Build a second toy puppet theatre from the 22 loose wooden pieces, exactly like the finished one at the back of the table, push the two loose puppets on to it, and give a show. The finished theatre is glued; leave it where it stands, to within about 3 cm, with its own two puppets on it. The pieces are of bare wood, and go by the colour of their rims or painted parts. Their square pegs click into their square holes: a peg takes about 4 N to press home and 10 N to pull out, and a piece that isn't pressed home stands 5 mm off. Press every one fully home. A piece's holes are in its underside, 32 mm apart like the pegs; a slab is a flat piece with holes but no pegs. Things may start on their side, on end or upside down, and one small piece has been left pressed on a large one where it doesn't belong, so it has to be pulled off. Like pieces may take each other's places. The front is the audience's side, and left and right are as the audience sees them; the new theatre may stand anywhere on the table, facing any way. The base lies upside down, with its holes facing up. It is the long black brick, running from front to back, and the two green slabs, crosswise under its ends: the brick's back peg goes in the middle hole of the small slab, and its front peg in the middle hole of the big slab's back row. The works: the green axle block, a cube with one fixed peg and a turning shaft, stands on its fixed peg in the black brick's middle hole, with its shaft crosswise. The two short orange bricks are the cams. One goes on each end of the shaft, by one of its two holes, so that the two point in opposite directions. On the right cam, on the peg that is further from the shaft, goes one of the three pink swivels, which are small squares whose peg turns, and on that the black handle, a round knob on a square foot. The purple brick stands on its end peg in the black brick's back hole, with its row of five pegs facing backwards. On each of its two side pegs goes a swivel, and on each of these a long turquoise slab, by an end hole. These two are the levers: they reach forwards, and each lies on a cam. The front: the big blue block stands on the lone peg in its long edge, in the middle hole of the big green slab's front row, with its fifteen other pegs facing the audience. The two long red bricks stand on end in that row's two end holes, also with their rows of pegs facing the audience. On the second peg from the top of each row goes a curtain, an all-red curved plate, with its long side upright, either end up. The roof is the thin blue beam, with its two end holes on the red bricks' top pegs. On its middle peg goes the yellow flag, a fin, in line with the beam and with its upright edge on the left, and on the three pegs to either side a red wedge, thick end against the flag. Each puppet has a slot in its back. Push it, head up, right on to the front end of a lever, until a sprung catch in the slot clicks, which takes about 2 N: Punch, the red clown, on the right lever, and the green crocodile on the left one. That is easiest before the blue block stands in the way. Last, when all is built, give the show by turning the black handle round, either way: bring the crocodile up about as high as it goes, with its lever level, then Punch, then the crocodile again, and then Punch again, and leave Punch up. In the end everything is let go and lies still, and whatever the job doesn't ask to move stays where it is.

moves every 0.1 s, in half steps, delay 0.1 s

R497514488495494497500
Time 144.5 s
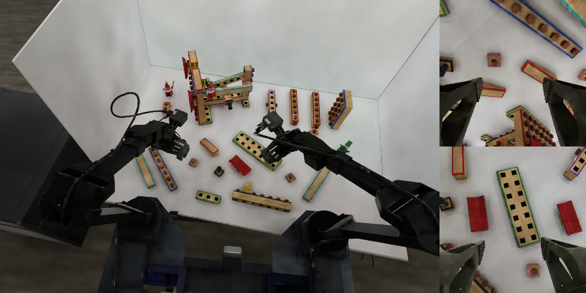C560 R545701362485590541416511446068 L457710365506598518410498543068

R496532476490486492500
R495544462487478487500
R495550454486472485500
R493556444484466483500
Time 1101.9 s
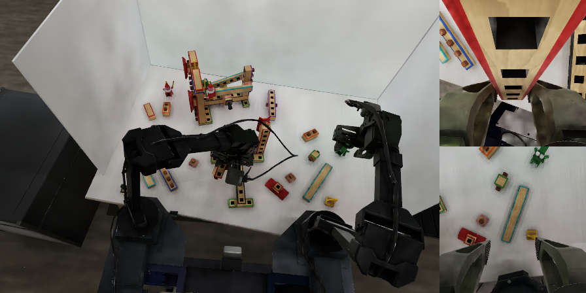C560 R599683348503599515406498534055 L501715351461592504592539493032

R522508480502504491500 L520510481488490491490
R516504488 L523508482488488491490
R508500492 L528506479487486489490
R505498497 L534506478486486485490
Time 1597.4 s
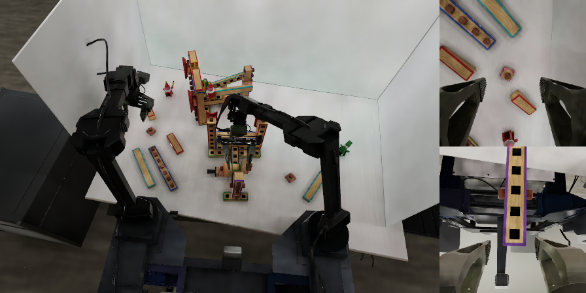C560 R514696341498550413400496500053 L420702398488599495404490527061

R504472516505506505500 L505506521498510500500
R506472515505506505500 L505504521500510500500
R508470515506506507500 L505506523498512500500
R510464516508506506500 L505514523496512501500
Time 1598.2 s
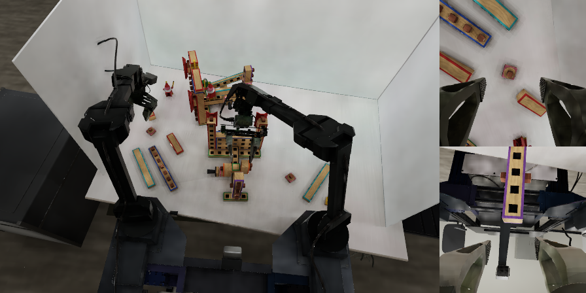C560 R516686343492555417400492504053 L421709404487599490409492540061

R508472515508506506500 L507506521498510500500
R514480515507508504500 L507504521498510500500
R519482518512508506500 L507510521498510500500
R525484521511510504500 L508516525498512500500
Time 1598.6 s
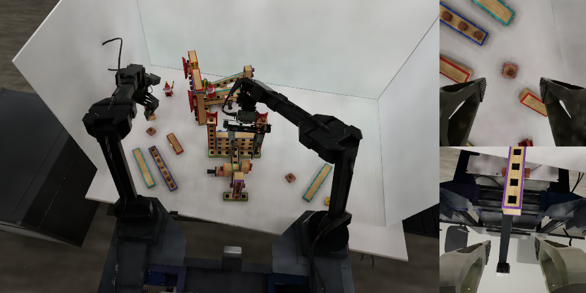C560 R517681344489557419401489505053 L421713407486598488411493545061

R529488518513510503500 L508516525498514500500
R529490518514510505500 L508514527498514500500
R526490516512510506500 L509516522496514501500
R526490516511510504500 L509512522498512500500
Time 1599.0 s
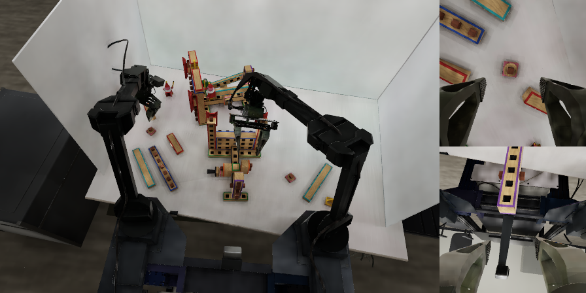C560 R521679347485563424401487509054 L422718410485598485415494552061

R528494516511510502500 L509512521498512499500
R528496516511510504500 L507514521498512499500
R528498516511510504500 L507516521498512500500
R530498516511510504500 L508520519498512500500
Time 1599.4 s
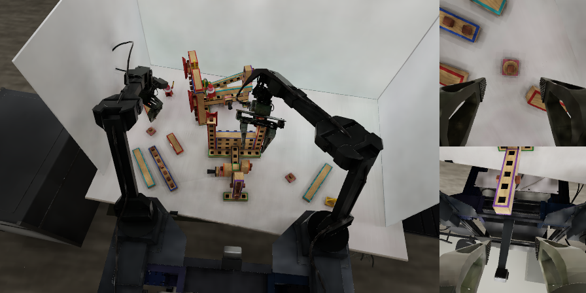C560 R525677348481567428402485512054 L423723413484597483418496557061

R531500517513510501500 L511516520498512500500
R530500516511510502500 L509516522498512500500
R528500516511510502500 L507518523498512500500
R522502513509506502500 L506506517500508500500
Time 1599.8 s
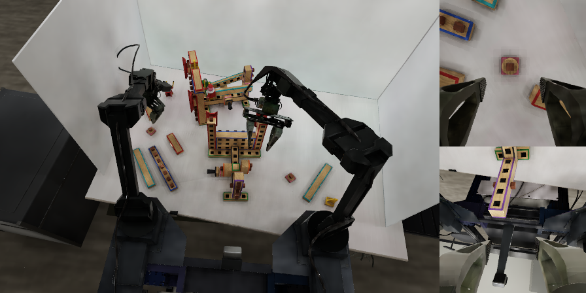C560 R529677350477571433403483515054 L424728415482596481422498563061

R526502514511508502500 L504504509
R530504514510508500500 L501506506
R537504516513512501500 L501512506502504500500
R539506518515512501500 L500518502
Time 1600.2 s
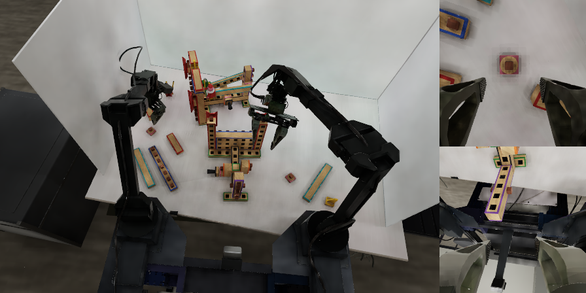C560 R533676351475575438403482517054 L424731416482596480423499564061

R539506518515510501500 L500518498
R534506515512510499500 L499516496
R536506514512510499500 L500506498
R538510514512510499500
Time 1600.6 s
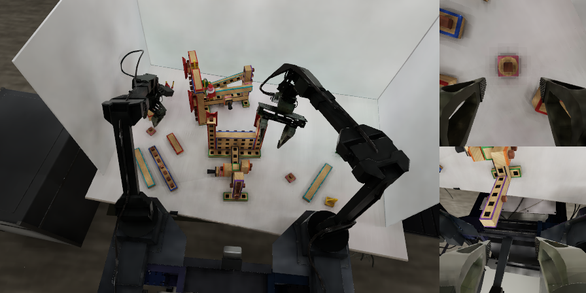C560 R538676353472579446404481521054 L424735416482596480424499565061

R541512515514510499500 L500494498
R541512515514510499500 L500492498
R540510513514508497500 L498492499
R538512514514510497500 L500492498
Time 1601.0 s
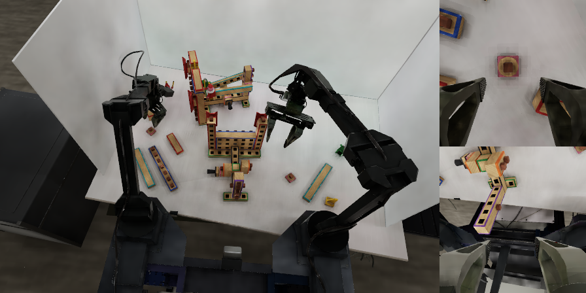C560 R544677354471583453405479523054 L424736416482596480424499565061

R531510511508508498500 L500492498
R531510509508508498500 L500490500
R535512508510506498500 L500494498
R539512509512508497500 L500494498
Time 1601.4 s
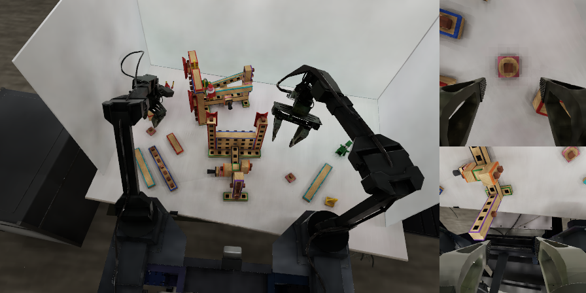C560 R549678355471586459405479525054 L424736416482596480424499565061

R542514511512508497500 L500492500
R543512510513510495500 L500492500
R543514510511510495500 L500492498
R535512508510508498500 L500492500
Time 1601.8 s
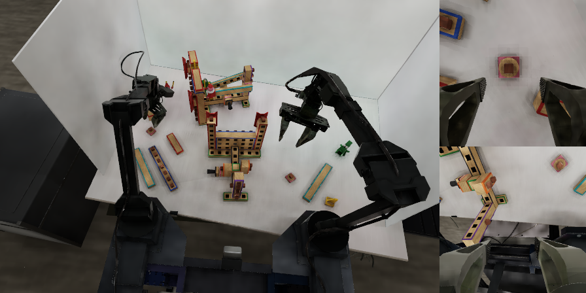C560 R554679356471590467406479526054 L424736416482596480424499565061

R535512508509506496500 L500492500
R538514505509508496500 L500490500
R540514505511506495500 L499492502
R545514506511508495500 L499490502
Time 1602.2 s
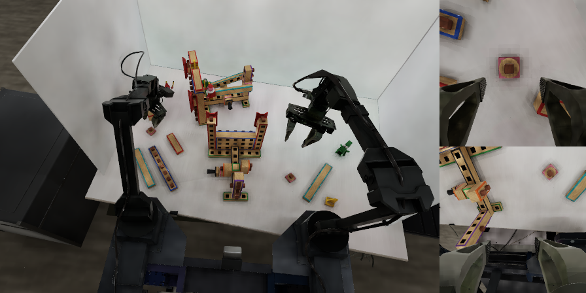C560 R559680356472592473406480528054 L424736415482596480424499565061

R542514505511508493500 L500492500
R541514507511508493500 L498492500
R538514505509508494500 L501490504
R540514503509506494500 L500490502
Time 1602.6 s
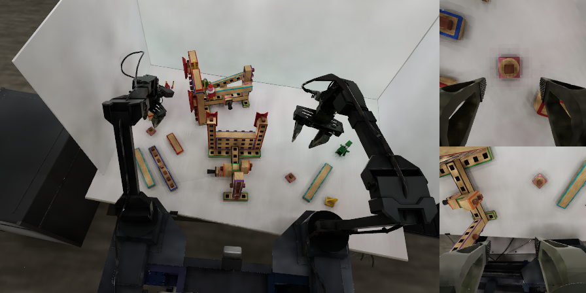C560 R565681356474595481406481529054 L424736415482596480424499565061

R541514501509506494500 L499490504
R541512501511506493500 L499492502
R543512500511508493500 L500492500
R542516503509506494500 L500490502
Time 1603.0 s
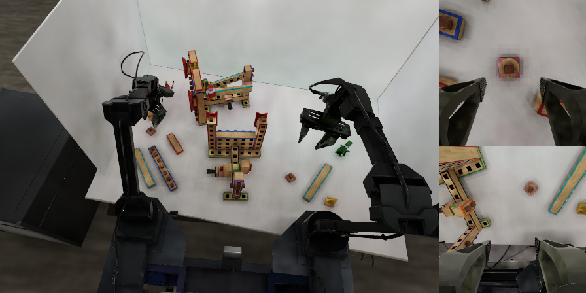C560 R571681355477597487406482530054 L424736415482596480424499565061

R544516502508508492500 L499492502
R541516501508508492500 L500492502
R543514500508506492500 L500490502
R542514496508506492500 L500492502
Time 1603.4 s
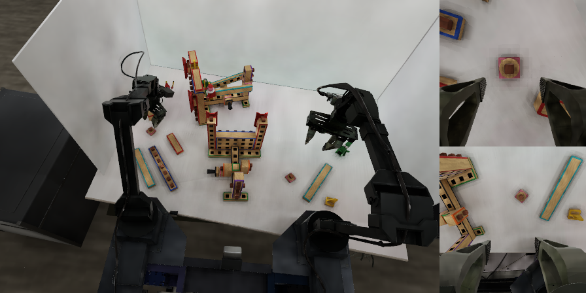C560 R576682354481598494407484532054 L424736415482596480424499565061

R542514496508506492500 L499490502
R542514496508506490500 L499490502
R544514496508506490500 L500490502
R542516496508506492500 L499490504
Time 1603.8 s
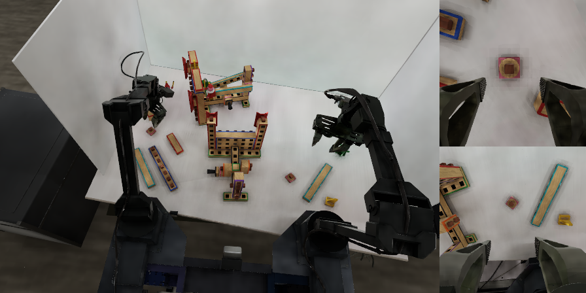C560 R582683353486599500406487533054 L424736415482596480424499565061

R542516494506506492500 L500490502
R542516494506506490500 L501490504
R541514492506506490500 L499490504
R539514493506506490500 L499490502
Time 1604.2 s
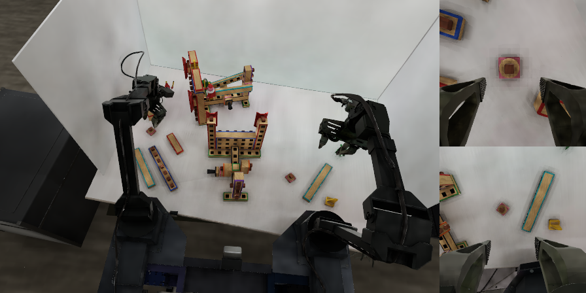C560 R588684352491599506407490534054 L424736415482596480424499565061

R537514491504506491500 L499490504
R536512494504506493500 L500492500
R532512495504504493500 L500492502
R532514497503506493500 L500490502
